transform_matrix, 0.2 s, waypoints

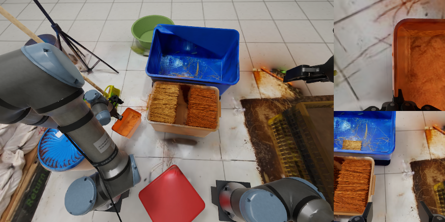R 372 -380 671, 47 -3 -88, -3 -100 2, 65. L 436 380 121, 1 -15 -99, -43 -89 13, 3. Camera 71 -3 1015, 44 5 -89, 6 -100 -3
right matrix: 0.882 -0.030 0.470 0.372 -0.019 -0.999 -0.028 -0.380 0.470 0.016 -0.882 0.671; gripper: 0.065
left matrix: 0.904 -0.428 0.012 0.436 -0.422 -0.894 -0.148 0.380 0.074 0.128 -0.989 0.121; gripper: 0.003

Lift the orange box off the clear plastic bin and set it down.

right gripper: 0.024
left matrix: 0.904 -0.427 0.013 0.437 -0.421 -0.896 -0.145 0.381 0.074 0.125 -0.989 0.110; gripper: 0.000
